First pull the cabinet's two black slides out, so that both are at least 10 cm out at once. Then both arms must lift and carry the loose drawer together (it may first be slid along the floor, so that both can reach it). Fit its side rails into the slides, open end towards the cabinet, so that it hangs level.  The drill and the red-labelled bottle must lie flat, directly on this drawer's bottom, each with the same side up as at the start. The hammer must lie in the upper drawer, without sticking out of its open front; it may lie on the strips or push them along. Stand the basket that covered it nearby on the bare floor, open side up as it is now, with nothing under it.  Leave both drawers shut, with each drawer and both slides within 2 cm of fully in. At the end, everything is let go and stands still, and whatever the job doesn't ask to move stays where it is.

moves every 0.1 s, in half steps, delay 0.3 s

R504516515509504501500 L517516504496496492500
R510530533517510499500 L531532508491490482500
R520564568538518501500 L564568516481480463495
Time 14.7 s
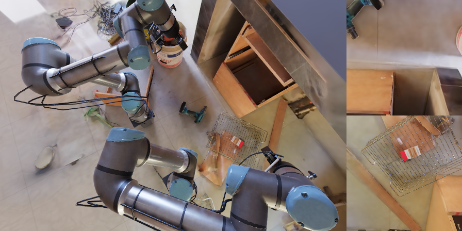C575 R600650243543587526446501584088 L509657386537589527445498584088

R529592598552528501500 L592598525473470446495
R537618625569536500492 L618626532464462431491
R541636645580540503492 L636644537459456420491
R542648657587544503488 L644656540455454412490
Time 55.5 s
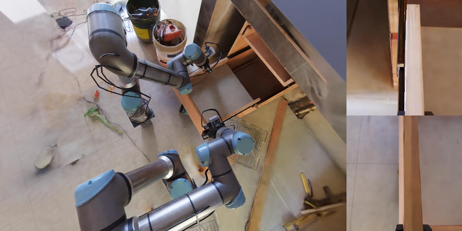C575 R548702285485593535587495549018 L561722395548584526551498414019

R544500524 L544500524
R539500524 L542502523
R538500523 L539502521
R528500516 L528502516
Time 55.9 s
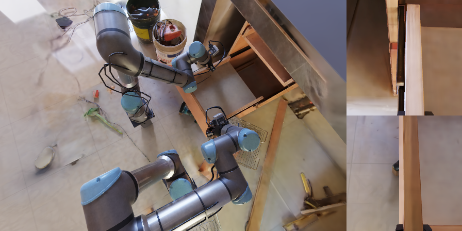C575 R554702288485593535587496549018 L567722398548584526551498414019

R518500509 L519500510
R510500507 L511500505
R505500503 L505500503
hold
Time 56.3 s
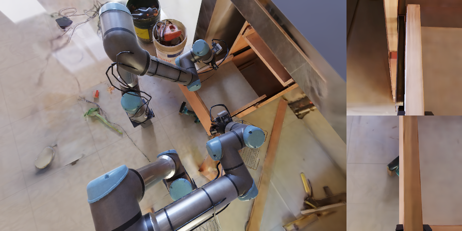C575 R558702290485593535587496549018 L571722400548584526551498414019

hold
hold
hold
L499500497498500499515
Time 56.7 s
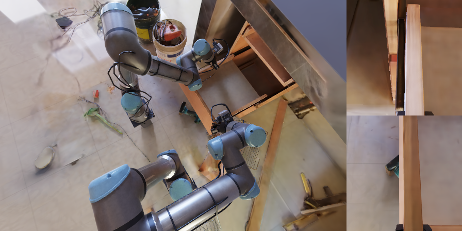C575 R559702291485593535587496549018 L572722401548584526551498414019

L499500497498500499515
L499500497498500499515
L498500499498500499515
L498502499500498500514
L497504501
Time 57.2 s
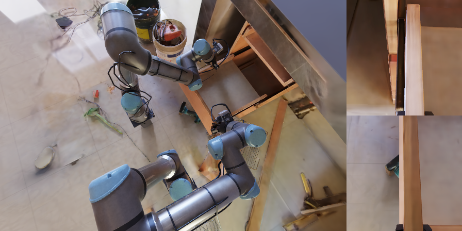C575 R559702291485593535587496549018 L572722401548584525551497414020

L497504501
hold
hold
hold
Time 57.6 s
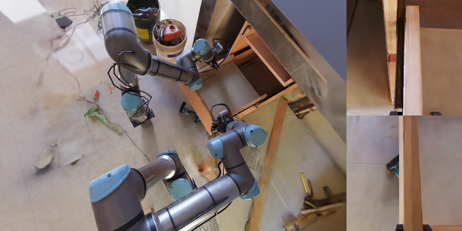C575 R559702291486593535587495549018 L573722401548584525551496414034

hold
hold
hold
hold
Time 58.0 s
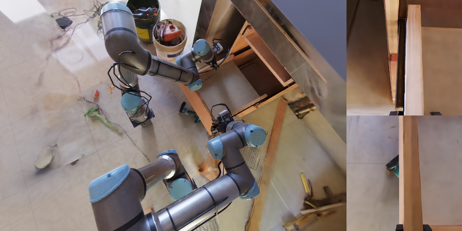C575 R559702291486593535587495549018 L572722401548584526551497414034

L484500492
L467500481
L441500466499502502500
L422498455498500503500
L407500448
L398500444497500505500
L393502441
L391502440497500505500
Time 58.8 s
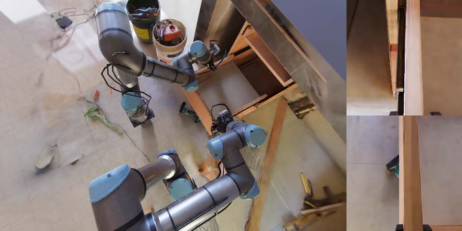C575 R559702291485593535587495549018 L566722397547584525551497414034

L403502448
L416502454
L442502469
L463502480
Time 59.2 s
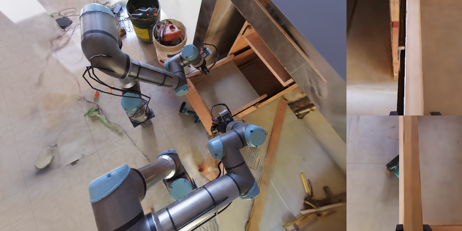C575 R559702291485593535587495549018 L554722390546586524551497414034

L479500488
L489500495
L495500497
hold
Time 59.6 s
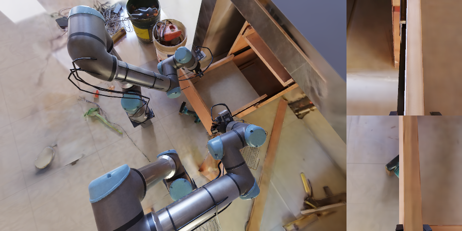C575 R559702291485593535587495549018 L546723386545586524551497414034

hold
hold
hold
hold
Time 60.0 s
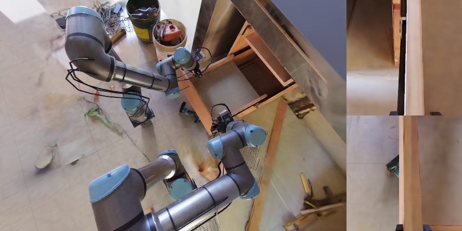C575 R559702291485593535587496549018 L545723385545586524551497414034

L502500501500500500466
L502500501500500500466
L502500501500500500466
hold
L502500501500500500478
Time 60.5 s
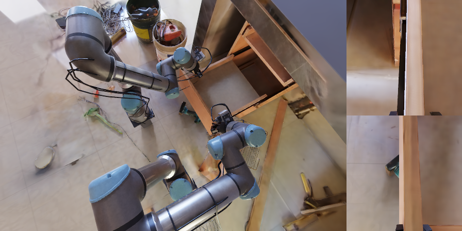C575 R559702291485593535587496549018 L545723385545586524551497414034

L500500500500500500481
L500500500500500500481
L500500500500500500481
hold
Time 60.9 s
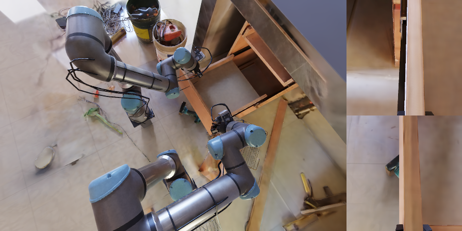C575 R559702291485593535587496549018 L545723386545586524551497414019

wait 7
R506498502 L507498504
R513498506 L513498506
R513498506 L513498506
R521496509 L518496509
R524496511 L521496512
R521496509 L518496509
R522496510 L521496512
R524498511 L523496513
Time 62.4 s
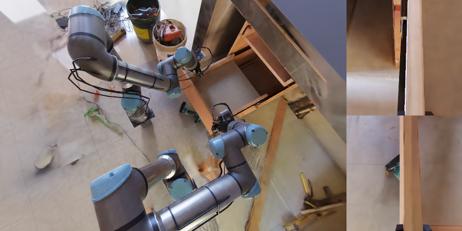C575 R561702292485593535587496549018 L546723386544586524551497414019

R519498510 L518496509
R521498512 L521496512
R524498514 L523496513
R519498510 L518496509
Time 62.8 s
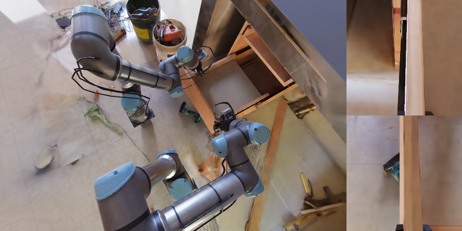C575 R563702293485593535587496549018 L549723388544586524551497414019

R523498513 L521496512
R526498512 L523496513
R521498509 L519496510
R522496510 L521496512
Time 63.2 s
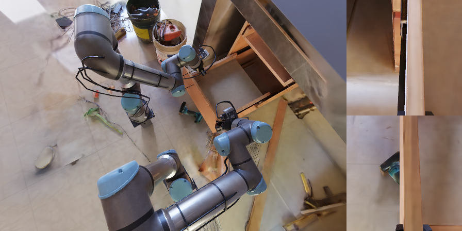C575 R565702295485593535587496549018 L551723389544586524551497414019

R523496513 L523496513
R519496510 L518496509
R523498513 L521496512
R524498514 L523496513
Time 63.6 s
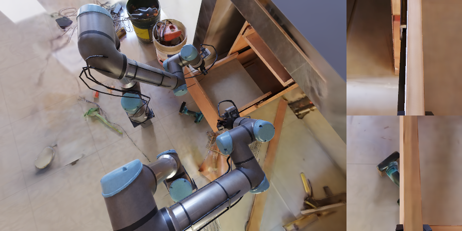C575 R568702296485593535587496549018 L553723390544587524551497414019

R519498510 L518496509
R523498513 L521496512
R526498512 L523496513
R519498510 L518496509
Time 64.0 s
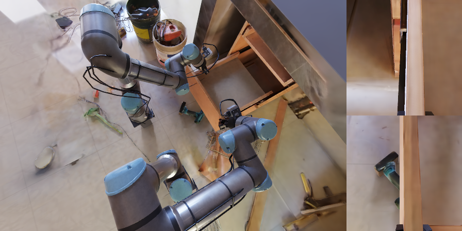C575 R570702297485593535587496549018 L555723392544586524551497414019

R523498513 L521496512
R523496513 L523496513
R519496510 L518496509
R523496513 L521496512
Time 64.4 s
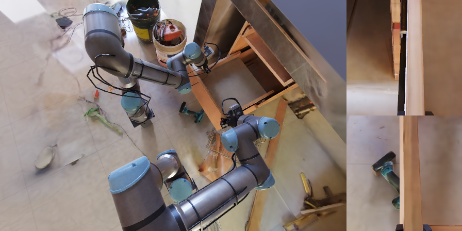C575 R572702299485593535587496549018 L558723393544586524551497414019

R523496513 L521496512
R519498510 L518496509
R521498512 L519496510
R521498512 L519496510
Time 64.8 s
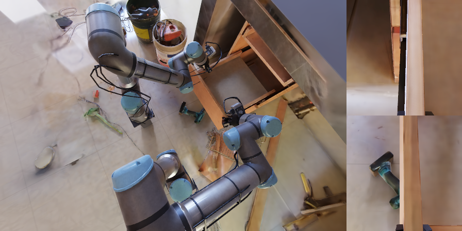C575 R574702300485593535587496549018 L560723394544586524551497414019

R521498512 L519496510
R521498512 L519496510
R519498510 L518496509
R519498510 L516496508
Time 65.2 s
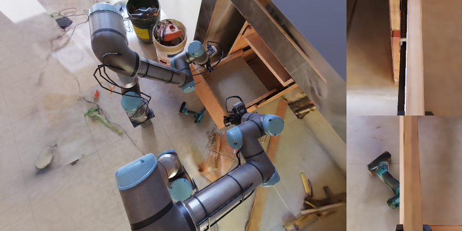C575 R577702301485593535587496549018 L562723396544586524551497414019

R518498509 L516494508
R516496508 L514494507
R516496508 L514494507
R514496507 L513496506
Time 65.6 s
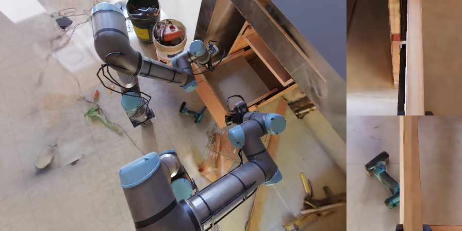C575 R579702302485593534587496549018 L564723397544586524551497414019

R513498506 L511496505
R512498508 L511496505
R510498507 L509496504
R508498506 L508496506
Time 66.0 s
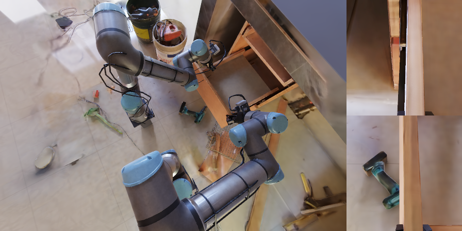C575 R580702303485593535587496549018 L566723398544586524551497414019

R508498506 L508496503
R508498506 L508496503
R509498504 L508496503
R511498505 L509496504
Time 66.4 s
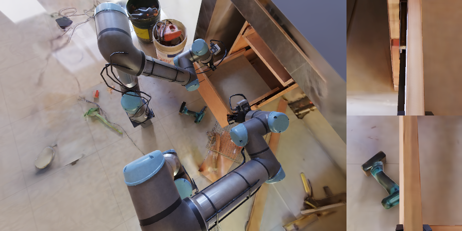C575 R581702304485593535587496549018 L567723398544586524551497414019

R511498505 L509496504
R510498507 L509496504
R510498507 L509496504
R508498506 L509496504
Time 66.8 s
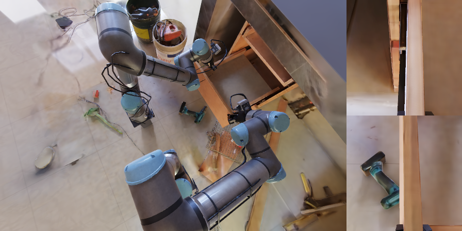C575 R582702304485593534587496549018 L568723399544586524551497414019

R507498504 L506496502
R505498503 L503496502
R505498503 L502496501
R503498502 L502496501
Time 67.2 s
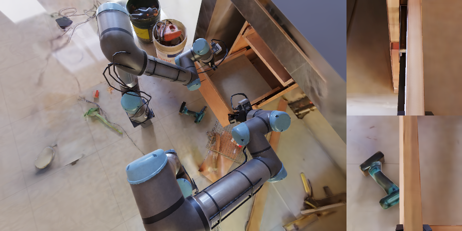C575 R583702305485593535587496549018 L569723399544586524551497414019

R503498502 L502496501
R503498502 L502496501
R500500500 L500500500
hold
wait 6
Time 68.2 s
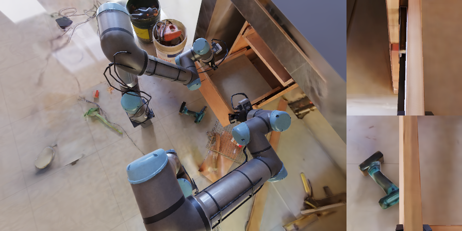C575 R583702305485593535587496549018 L569723399545586524551497414019

hold
R507500504 L507500504
R514500507 L513500509
R519500510 L519500510
R526498515 L524500514
R528498516 L526500515
R531498515 L528500516
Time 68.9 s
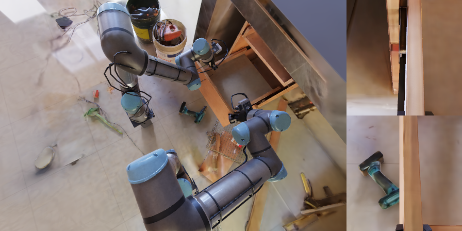C575 R584702305485593535587496549018 L569723400545586524551497414019

R531498515 L528500516
R531500515 L528500516
R529500517 L528500516
R529500517 L528500516
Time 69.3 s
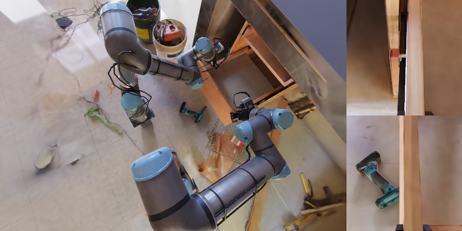C575 R587702307485593535587496549018 L572723401545586524551497414019

R529500517 L528500516
R529498517 L528500516
R531498515 L529500517
R531498515 L529500517
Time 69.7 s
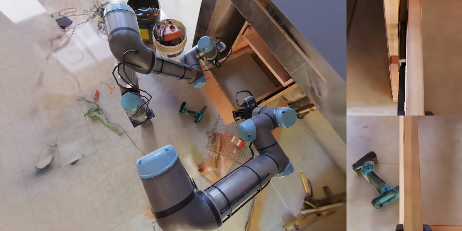C575 R590702309485593535587496549018 L576723403545586524551497414019

R500500500 L500500500
R500500500 L500500500
R495500497 L495500497
R497500498 L497500498
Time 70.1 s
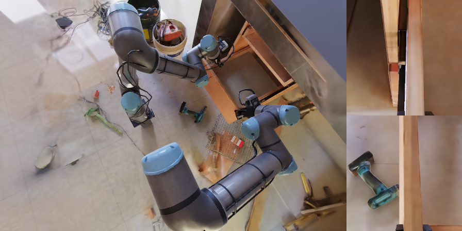C575 R593702311485593535587496549018 L579723405545586524551497414019

hold
hold
hold
hold
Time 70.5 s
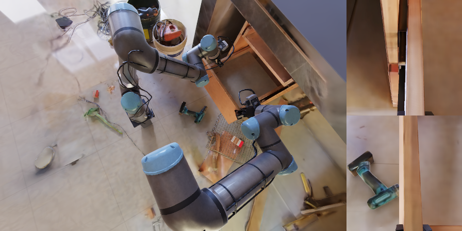C575 R593702310485593535587495549018 L579723405545586524551497414019

hold
R498498499 L498498499
R498494499
R505494503 L505498503
R512494508 L513498509
R519494510 L521498512
R526498515 L526498515
R528498516 L529498517
R529500517 L529498517
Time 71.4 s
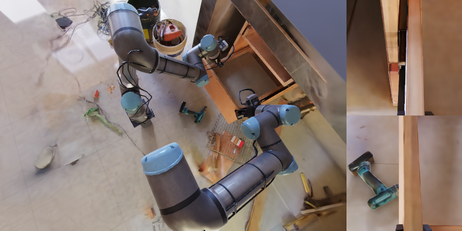C575 R593701311485593535587496549018 L579723405544586524551497414019

R500500500 L500500500
R500500500
R496500495 L487500491
R496500495 L487500491
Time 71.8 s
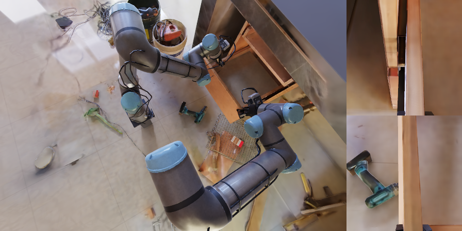C575 R596701312485593534587496549018 L581722406544586524551497414019

L490500493
L492500497
L496500499
hold
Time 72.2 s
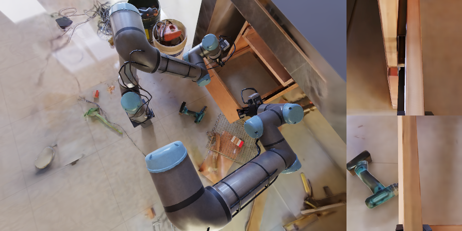C575 R596701311485593534587496549018 L580722406545586524551497414019

hold
hold
L497500501500500500525
L496498499500500500525
L496498499500500500525
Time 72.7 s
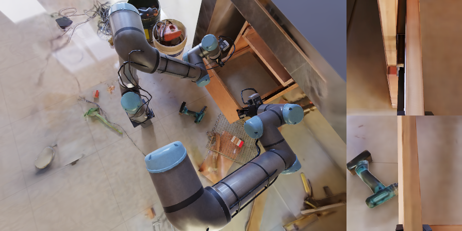C575 R596701311485593534587496549018 L580722405545586524551497414019

L497498501500500500525
R502500504 L497500501500500500523
R502500504 L497504501
L497504501
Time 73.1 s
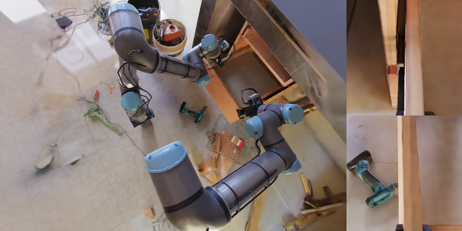C575 R595701311485593534587496549018 L580722405545586524551497414031

hold
hold
hold
hold
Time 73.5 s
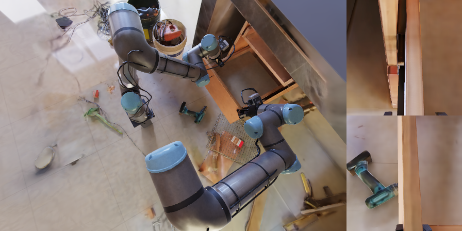C575 R596701311485593534587496549018 L579722405545586524551497414044

hold
R503500502 L493480496
R508498506 L484458492
R513498509 L465420491
R517498511 L447388493499498502500
R520500513 L422392537496494502500
R524500514 L401404581495488504500
R524500514 L385424623492484504500
